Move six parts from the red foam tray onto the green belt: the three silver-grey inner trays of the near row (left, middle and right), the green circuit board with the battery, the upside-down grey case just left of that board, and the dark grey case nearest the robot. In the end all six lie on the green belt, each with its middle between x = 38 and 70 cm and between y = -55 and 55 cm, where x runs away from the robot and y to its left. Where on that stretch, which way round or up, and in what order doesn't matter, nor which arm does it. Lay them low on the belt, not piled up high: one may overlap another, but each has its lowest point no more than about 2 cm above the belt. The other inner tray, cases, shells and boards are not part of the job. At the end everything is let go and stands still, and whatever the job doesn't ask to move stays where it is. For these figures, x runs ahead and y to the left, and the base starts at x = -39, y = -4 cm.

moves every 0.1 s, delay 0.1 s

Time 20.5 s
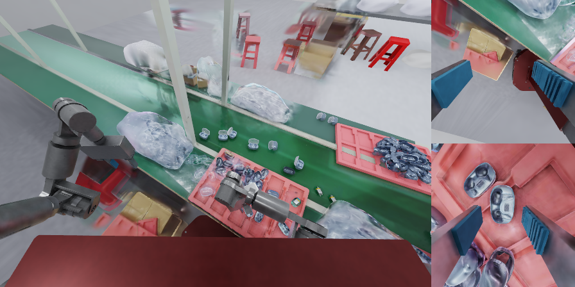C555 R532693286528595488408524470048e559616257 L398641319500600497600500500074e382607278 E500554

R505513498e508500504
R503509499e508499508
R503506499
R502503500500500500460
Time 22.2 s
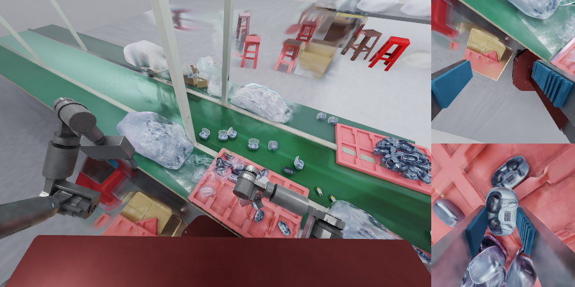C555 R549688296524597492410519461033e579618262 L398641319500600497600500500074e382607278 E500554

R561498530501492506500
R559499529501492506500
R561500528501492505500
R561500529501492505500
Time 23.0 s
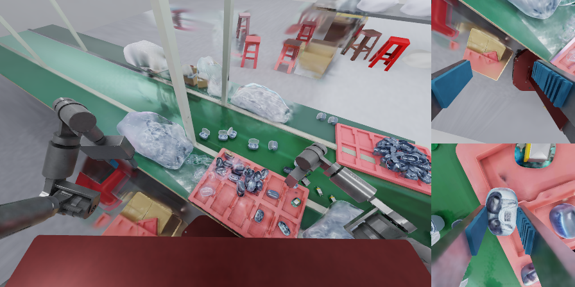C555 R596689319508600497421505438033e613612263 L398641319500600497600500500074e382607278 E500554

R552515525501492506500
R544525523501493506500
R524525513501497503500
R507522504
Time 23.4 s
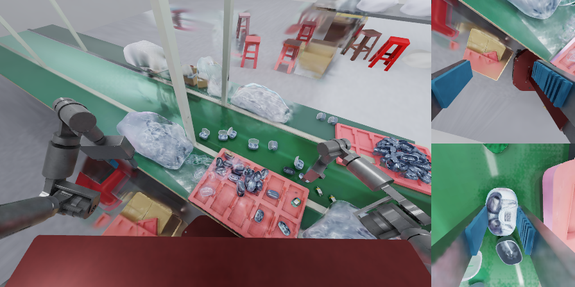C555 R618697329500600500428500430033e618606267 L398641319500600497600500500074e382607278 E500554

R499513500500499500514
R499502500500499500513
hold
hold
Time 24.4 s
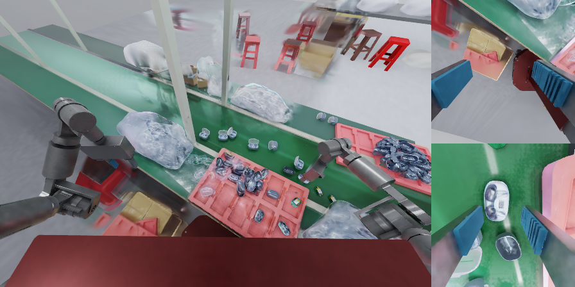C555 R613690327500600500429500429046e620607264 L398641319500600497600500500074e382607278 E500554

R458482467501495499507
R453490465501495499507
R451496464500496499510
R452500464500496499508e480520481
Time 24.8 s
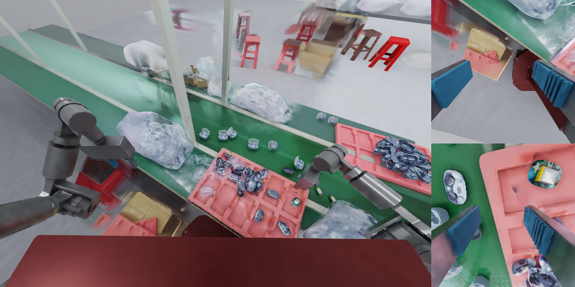C555 R593685312501600501434502425058e619612255 L398641319500600497600500500074e382607278 E500554

R451500465501496500509e476521480
R449500464501496500507
R451500465501496499507
R451501465501496500505
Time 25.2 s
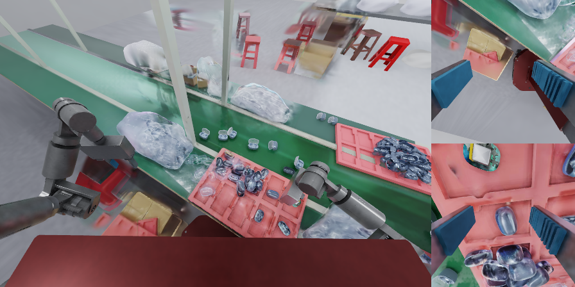C555 R572685297502600503439504421070e609620248 L398641319500600497600500500074e382607278 E500554

R451502465501495500500
R450503464501495499500e463513482
R457507470501496499500e466511482
R462511475
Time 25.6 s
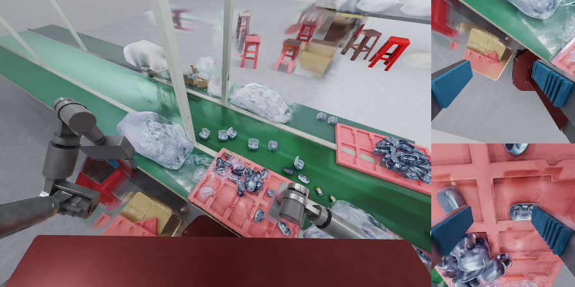C555 R550686283502600505445506417072e598625242 L398641319500600497600500500074e382607278 E500554

R481513487
R497513497
R500507501
hold
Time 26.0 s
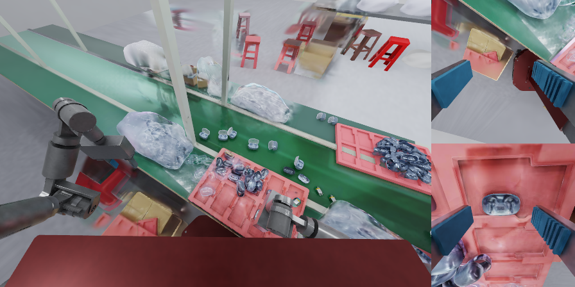C555 R546691280502600505444506417072e593626239 L398641319500600497600500500074e382607278 E500554

hold
hold
R502508500500499499500
R503517500499498499500
R502516501
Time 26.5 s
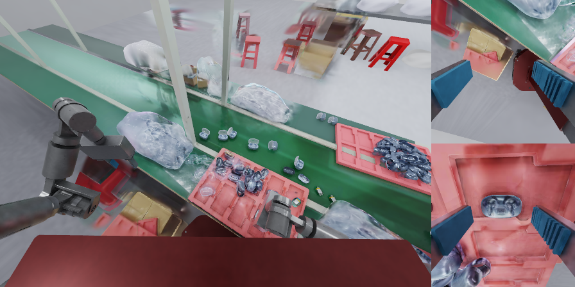C555 R546694280503600505445506416072e593626239 L398641319500600497600500500074e382607278 E500554

R501514501
R501510501
R501506500
R500502500500500500460
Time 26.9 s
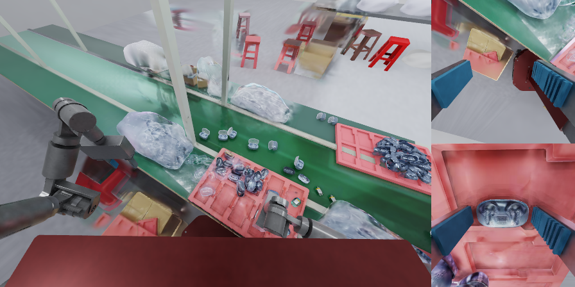C555 R547699281503600505446506416072e594626239 L398641319500600497600500500074e382607278 E500554

R500501500500500500460
R500500500500500500460
R500499500500500500460
R500500500500500500460
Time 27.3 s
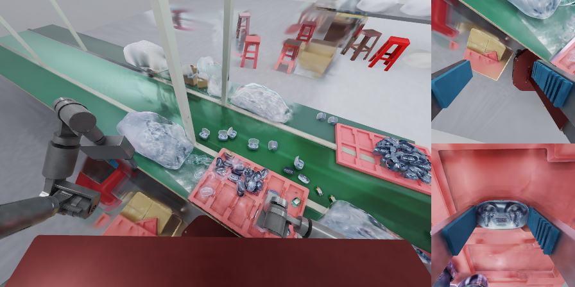C555 R547700281503600505446506416059e594626239 L398641319500600497600500500074e382607278 E500554

hold
R501486501500500500506
R501473502
R515472522502501500500
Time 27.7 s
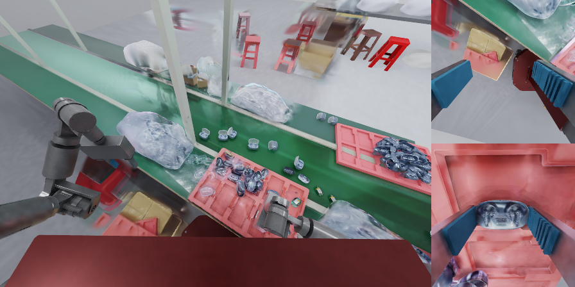C555 R547696280504600504446506416059e595625240 L398641319500600497600500500074e382607278 E500554

R529475540503502501500
R537485550503503501500
R538495554504503501500e513493517
R536498555504503501500e509493517
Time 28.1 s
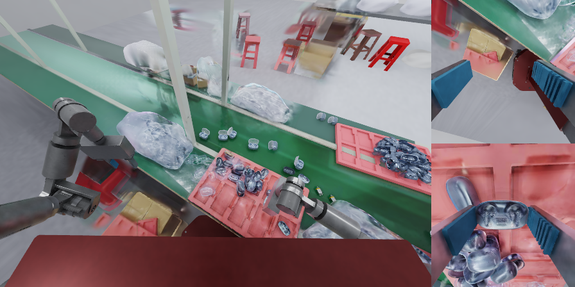C555 R561688300502600509444508418059e601622248 L398641319500600497600500500074e382607278 E500554

R535499556503503501500
R532498558503503501500
R530498560503503501500
R527498560504503501500
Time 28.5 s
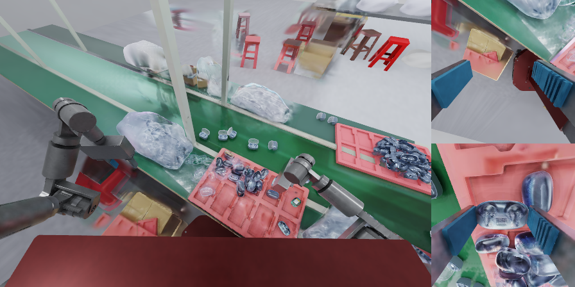C555 R576689325502599513441511420059e603617259 L398641319500600497600500500074e382607278 E500554

R525498561504503502500e490484532
R521513553503503501500e483486529
R515525544503502501500
R507524525
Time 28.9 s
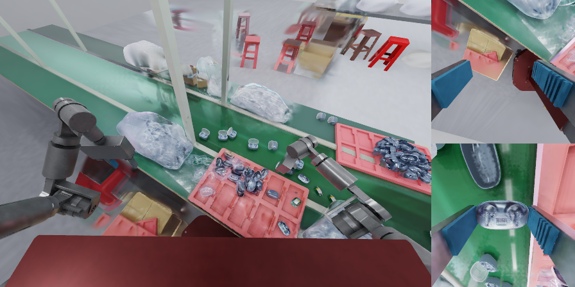C555 R586695347501598517437514423059e600612270 L398641319500600497600500500074e382607278 E500554

R501522507
R498512501501500500514
R499502501501500500513
hold
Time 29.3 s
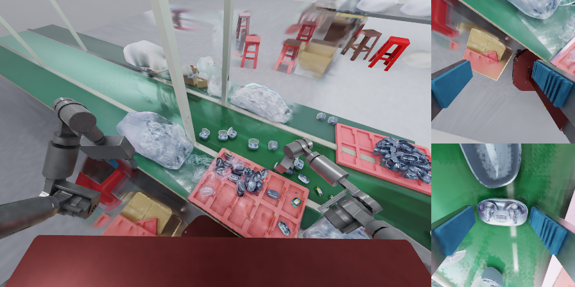C555 R586700349500598519437515424072e596610273 L398641319500600497600500500074e382607278 E500554

hold
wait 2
R500486495499501500500
R500472491
R498470473499504500500
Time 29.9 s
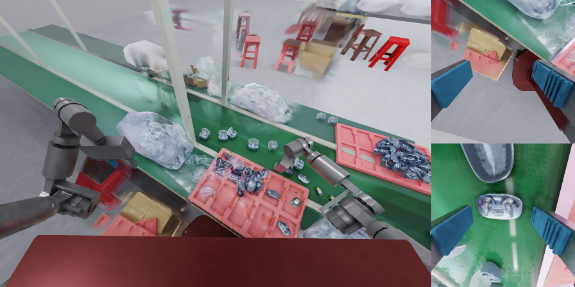C555 R585696348500598518437514424072e598611271 L398641319500600497600500500074e382607278 E500554

R494472456498507500500
R493480449498506500495
R494489444497506500495
R491494443497507500492
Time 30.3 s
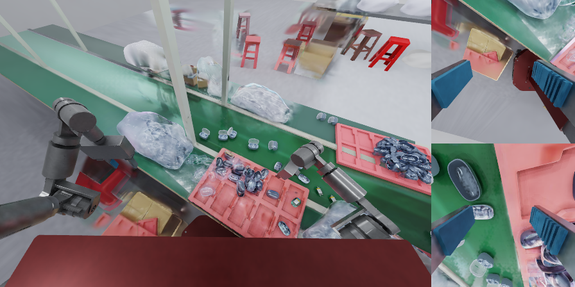C555 R582685330501599516430512430068e605617259 L398641319500600497600500500074e382607278 E500554

R492498442497507500492e494518457
R492500443497506500492e491516455
R491502441497507500492
R491501442497507500492
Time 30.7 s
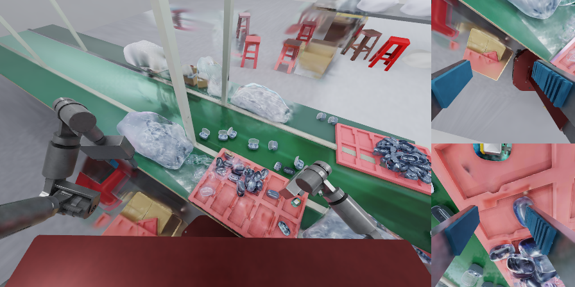C555 R579684305503599511423509437054e604623242 L398641319500600497600500500074e382607278 E500554

R491501442497507500495
R491503441497507501500
R491504442497507500500e488500448
R492508450497506500500e486497452
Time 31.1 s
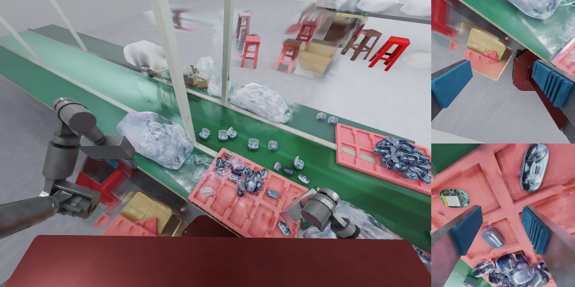C555 R575685280503600507416507446048e602625223 L398641319500600497600500500074e382607278 E500554

R494512458497505500500
R497514477499503500500
R500514495
R501507500
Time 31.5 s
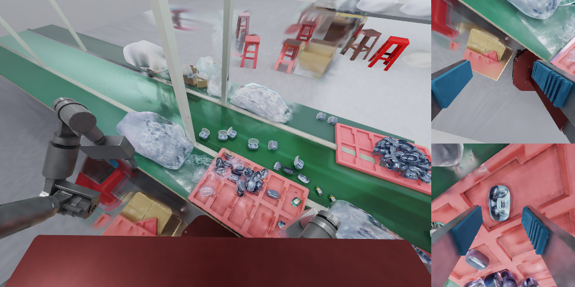C555 R572691267503600505413505451048e599624209 L398641319500600497600500500074e382607278 E500554

hold
hold
hold
R502508500
R504516501500501500500
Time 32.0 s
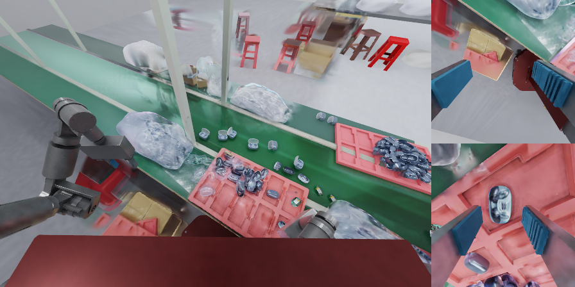C555 R572692267503600505413505451048e599624208 L398641319500600497600500500074e382607278 E500554

R503516501
R501514500
R500509500
R500506500
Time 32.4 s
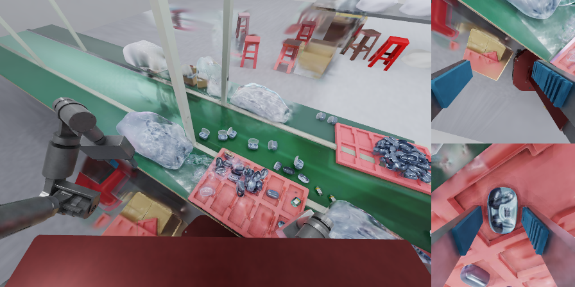C555 R573698267503600505413505452048e600623208 L398641319500600497600500500074e382607278 E500554

R500503500500500500460
R500501500500500500460
R500500500500500500466
R500500500500500500466
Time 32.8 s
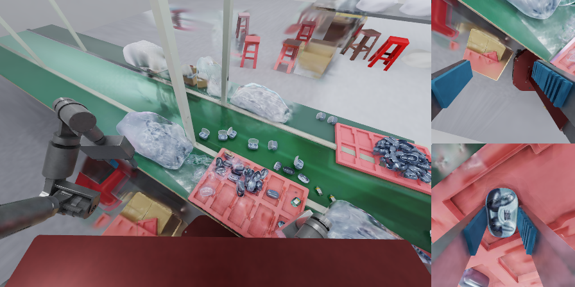C555 R573699267503600505413505452035e600623208 L398641319500600497600500500074e382607278 E500554

R500499500500500500466
hold
R500488500500500500506
R500476500
R511468511
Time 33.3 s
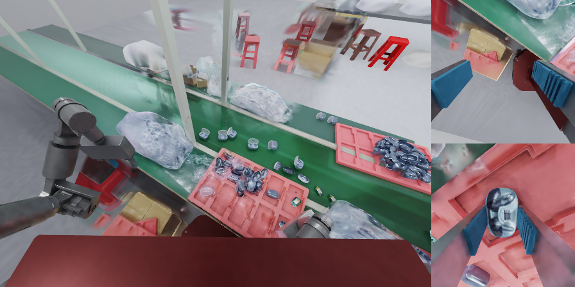C555 R573696267504600505413505452035e601624209 L398641319500600497600500500074e382607278 E500554

R523463523
R533473534
R539484540501500500500e510502530
R541490544e510500531
